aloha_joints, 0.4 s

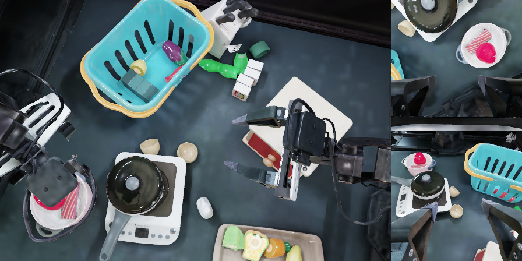R joints -11 -19 51 -42 -14 35, 37 -56 202, 0 93 -38, 100 2 5, 62. L joints -11 -21 30 -1 82 17, -47 242 187, 0 1 -100, -87 50 1, 61. Camera -102 -25 706, 27 7 -96, 24 -97 0
[-0.200, -0.369, 0.518, -0.009, 1.429, 0.302, 0.99, -0.185, -0.337, 0.889, -0.734, -0.248, 0.602, 1.00]

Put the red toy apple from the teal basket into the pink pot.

[-0.135, -0.363, 0.494, -0.012, 1.444, 0.323, 1.00, -0.185, -0.337, 0.889, -0.734, -0.248, 0.602, 1.00]
